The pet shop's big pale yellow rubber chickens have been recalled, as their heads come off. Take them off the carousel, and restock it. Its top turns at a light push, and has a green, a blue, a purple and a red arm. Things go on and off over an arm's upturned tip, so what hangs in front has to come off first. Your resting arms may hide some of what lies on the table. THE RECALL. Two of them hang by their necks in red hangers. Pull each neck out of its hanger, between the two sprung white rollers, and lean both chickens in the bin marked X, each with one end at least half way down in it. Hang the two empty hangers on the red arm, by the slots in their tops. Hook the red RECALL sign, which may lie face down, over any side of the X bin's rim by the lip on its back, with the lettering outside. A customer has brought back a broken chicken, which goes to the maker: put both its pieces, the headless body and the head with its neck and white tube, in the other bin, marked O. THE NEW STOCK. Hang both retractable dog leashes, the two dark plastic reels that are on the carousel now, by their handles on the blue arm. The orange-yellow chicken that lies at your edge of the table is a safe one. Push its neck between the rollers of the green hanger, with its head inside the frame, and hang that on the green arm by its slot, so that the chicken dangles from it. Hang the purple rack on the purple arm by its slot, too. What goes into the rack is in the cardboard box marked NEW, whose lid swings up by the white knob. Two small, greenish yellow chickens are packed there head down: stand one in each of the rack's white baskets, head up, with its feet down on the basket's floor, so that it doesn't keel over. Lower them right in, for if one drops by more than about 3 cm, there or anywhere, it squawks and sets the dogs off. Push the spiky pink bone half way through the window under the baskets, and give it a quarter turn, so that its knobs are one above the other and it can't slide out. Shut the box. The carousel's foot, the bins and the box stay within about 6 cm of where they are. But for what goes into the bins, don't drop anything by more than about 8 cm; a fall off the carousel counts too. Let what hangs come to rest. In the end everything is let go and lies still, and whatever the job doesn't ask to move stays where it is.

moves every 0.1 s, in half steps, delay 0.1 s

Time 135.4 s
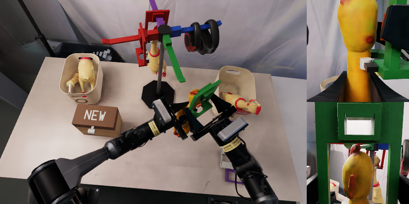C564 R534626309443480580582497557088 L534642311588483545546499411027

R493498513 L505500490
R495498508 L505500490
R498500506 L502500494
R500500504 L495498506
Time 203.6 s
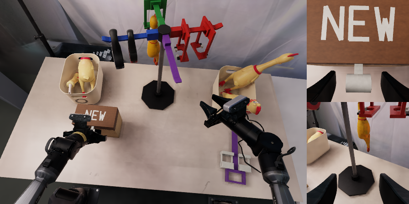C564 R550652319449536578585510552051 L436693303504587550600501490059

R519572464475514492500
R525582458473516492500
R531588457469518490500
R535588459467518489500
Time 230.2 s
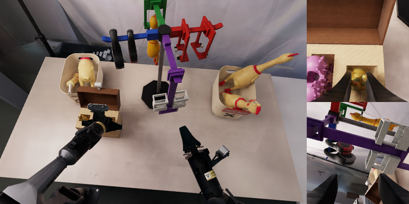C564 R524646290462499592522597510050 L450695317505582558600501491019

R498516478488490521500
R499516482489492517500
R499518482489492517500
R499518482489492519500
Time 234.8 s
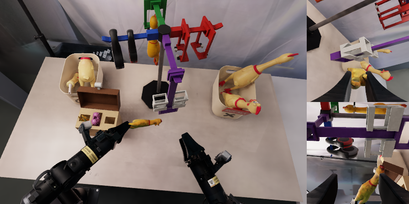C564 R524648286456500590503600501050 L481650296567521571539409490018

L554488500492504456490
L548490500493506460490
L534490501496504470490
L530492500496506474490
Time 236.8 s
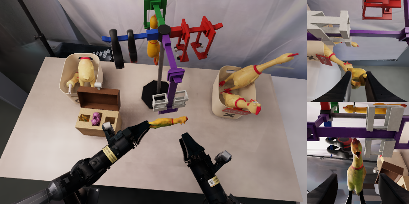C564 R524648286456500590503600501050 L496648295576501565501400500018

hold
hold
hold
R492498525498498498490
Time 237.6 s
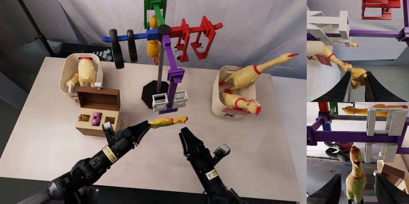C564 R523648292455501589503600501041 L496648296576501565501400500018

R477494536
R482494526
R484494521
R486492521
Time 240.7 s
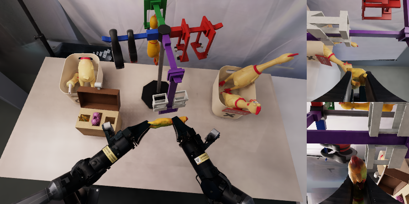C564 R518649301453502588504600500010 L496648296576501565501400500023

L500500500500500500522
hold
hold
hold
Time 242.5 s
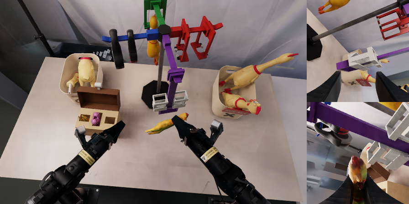C564 R518641299441518579546587515010 L468658299556520580549414488045

R498472502514494453491 L445524520508486546500
R496470504514494451491 L443522521506488548500
R495472508514496451491 L443520521506488548500
R489476513512500451491 L443520521502490548500
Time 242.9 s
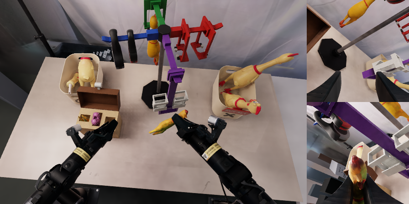C564 R518637300444525579565573523010 L461662302546530584567427490045

R483480517512504451491 L443520521500490548500
R482480522512506451491 L443520521496492546500
R480478526514506451491 L441520521494492547500
R478478528514508453491 L441524521490494547500
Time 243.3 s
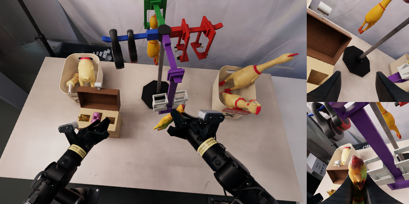C564 R516633303454534582583550526010 L452665305533540585583445494045

R474480530514508453491 L441528521488496545500
R475480532514510453491 L441528521483500543500
R473478534514510453491 L443528521481500542500
R475478532514510451491 L443528521477504540500
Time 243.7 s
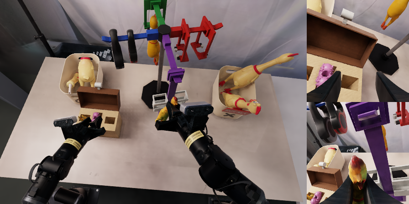C564 R512629308467537587593525526010 L442670309520553582595468498045

R475478532516510451491 L441528519475504538500
R475478532516510451491 L437530519473508536500
R475478532516510451491 L439530519471508532500
R477480538513508459491 L443528517470512529500
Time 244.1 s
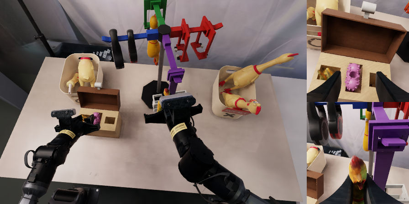C564 R508625314481537591597496522010 L432675312509568573599488499045

R481486540510506469491 L451524514474512522500
R483490537506504479491 L459520509477510516500
R489494535503504488491 L472514506483508509500
R497496532502504494491 L480508504489506507500
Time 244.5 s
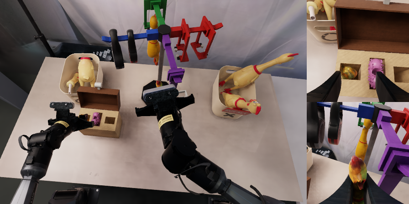C564 R504623319487535593596482521010 L424679315505578563600499494045

R500500528 L486506503490504503500
R500502524 L488504503492504503500
R496502522 L490504503494504500500
R492500521 L490502501494504500500
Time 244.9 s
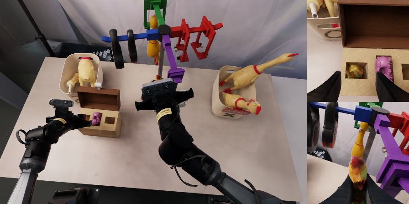C564 R506623323490535593596480518010 L422680315504580560600501491045

R490500521 L490502501494502500500
R491500515 L492500501
R491502509
R492502505
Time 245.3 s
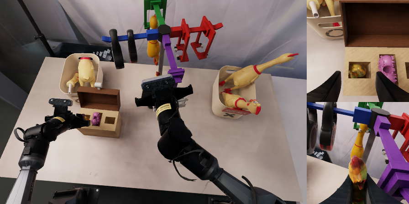C564 R505623326490535593596479518010 L421680316505581558599502490045

R492500505
R492500505
R492500503
R494502502
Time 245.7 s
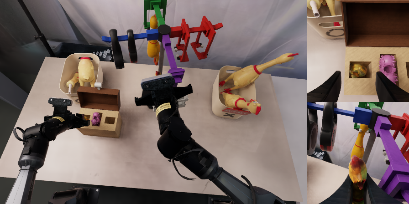C564 R505623326489535593596480519010 L421680316505582558600501490045

hold
hold
hold
hold
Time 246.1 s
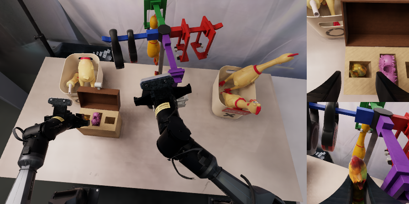C564 R504623326489535593596480519010 L421680316505582557600501490045

hold
R500506500 L500504502
R500512498500500502491 L500510504
R502518498500500504491 L500512506
R504522500 L501516508
R508518499 L501518508
R510512499 L498520506
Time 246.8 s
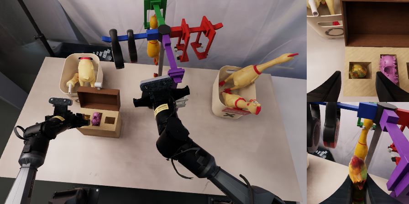C564 R503627326488536592596482520010 L421682316505582557600501490045

R512506497502500502491 L500516506
R512506497 L500518506
R512508497502502504491 L500518506
R512510497 L500520506
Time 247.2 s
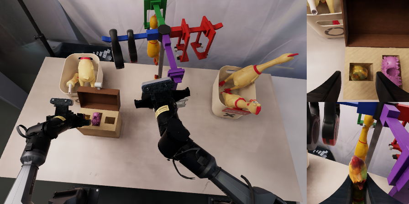C564 R504629326487536593597484520010 L421684317505582557600500491045

R512508497 L500518506
R510508497 L502516506
R512510499502500502491 L502516506
R514512499 L502516504
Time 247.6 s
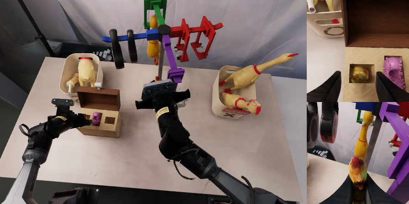C564 R505631326487535593597485519010 L420686318505582557600500491045

R512508497 L502514502
R510508497502500502491 L502514502
R510508497 L502514502
R512512497500500502491 L502514504
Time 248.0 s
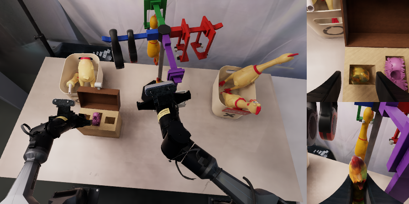C564 R505633326486535593597486520010 L420688319505582557600500491045

R512508497 L502510502
R510508497 L502510502
R510510497 L502512502
R510514497502502502491 L502516502
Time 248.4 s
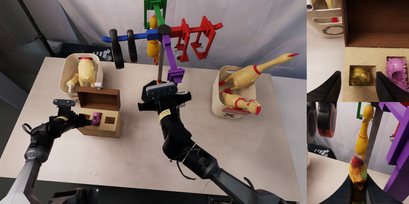C564 R506635326486536592597487520010 L420689319505582557600500491045

R510510497 L504512502
R508510497 L504512500
R508510497 L504512500
R508512497 L502514500
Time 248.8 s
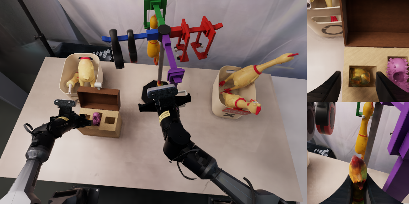C564 R506638327486535593597488519010 L420691319505582557600500491045

R508510495 L502512502
R508512495 L502512502
R506516496 L502514502
R506518498 L502514500
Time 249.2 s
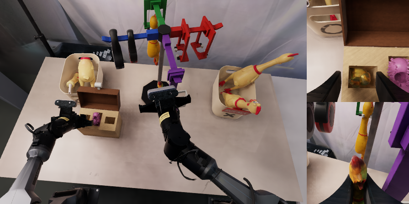C564 R507639327486535593597489519010 L420692320505582557600500491045

R504514496 L502512500
R502514496 L502512500
R502516498 L502512500
R500520498 L502514500
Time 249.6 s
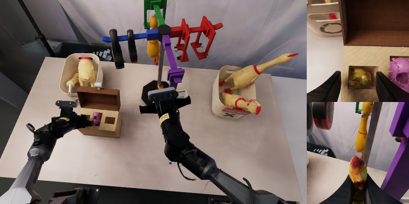C564 R507641327486534593598489519010 L421693320505582557600500491045

R500516496 L502512500
R500512496 L502508500
R500510496 L504506500
R500510496 L502504500
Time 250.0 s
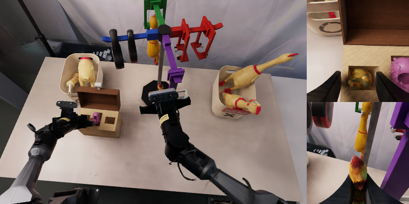C564 R507642327486534593598489519010 L421694320505582557600500491045

R500510496 L502504498
R500508496 L502504498
R500504498 L502504498
hold
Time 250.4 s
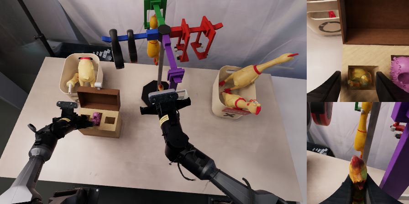C564 R507643327487534593598488518010 L421695320505582557600501490045

hold
hold
hold
R500500500500500500522 L500500500500500500460
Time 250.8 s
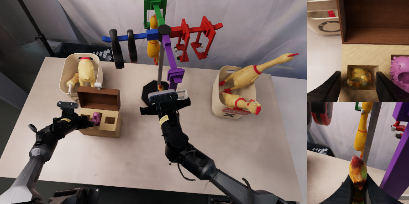C564 R507643326486534593598488519010 L421695320505582557600501490045

R500500500500500500522 L500500500500500500460
R500500500500500500516 L500500500500500500469
L500500500500500500480
L500500500500500500480
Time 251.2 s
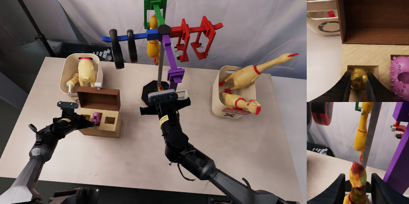C564 R507643326486534593597488519030 L421695320505582557600501490020

L500500500500500500481
hold
R504500474
R508500447
